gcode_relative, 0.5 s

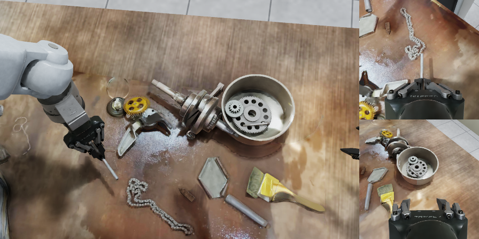R 430 -326 192, 28 50 -82, 87 -49 0, 60. L 326 209 76, -25 -28 -93, -74 67 0, 7. Camera 99 -18 1032, 35 6 -94, 18 -98 0

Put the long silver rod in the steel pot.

T1 G91 G1 X0.0 Y0.0 Z0.0 A0.0 B0.0 C0.0 S60.3
T2 G91 G1 X32.4 Y-72.8 Z37.4 A-1.0 B0.3 C11.5 S0.0
